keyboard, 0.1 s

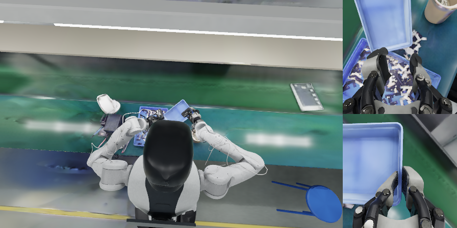R 155 1047 463, -30 37 88, 74 -50 46, 6. L -54 1033 350, 70 65 31, 39 2 -92, 35. Camera 1234, 1 93 37, 100 -1 0

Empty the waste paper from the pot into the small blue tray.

R> d16 f18 w4 k4 e1 j3 x6 L> d26 f7 s1 e3 x1
